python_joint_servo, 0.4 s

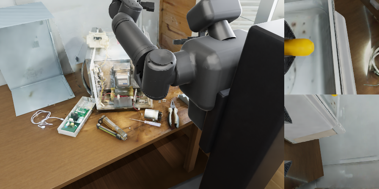R joints -7 -31 1 -138 -73 54 -42, 525 -166 298, 90 23 -36, 18 -97 -18, 60. L joints 73 175 67 -38 24 5 -66, 698 49 327, 33 -15 -93, -85 39 -36, 26. Camera -489 473 870, 72 -29 -63, -38 -93 0
right.servo_j([-0.123, -0.536, 0.015, -2.401, -1.272, 0.939, -0.726])
right.gripper.move(0.060)
left.servo_j([1.269, 3.059, 1.177, -0.667, 0.410, 0.089, -1.154])
left.gripper.move(0.026)

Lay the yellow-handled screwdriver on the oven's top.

left.servo_j([1.295, 3.059, 1.170, -0.670, 0.405, 0.108, -1.126])
left.gripper.move(0.042)
